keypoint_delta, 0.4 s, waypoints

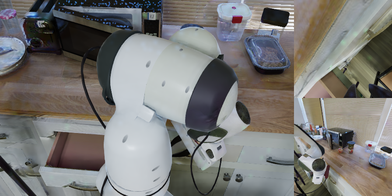R 94 880 586, -50 84 20, 50 47 -73, 24. Camera 833, 0 72 69, 100 0 0

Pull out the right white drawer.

R555555459541471578508479582
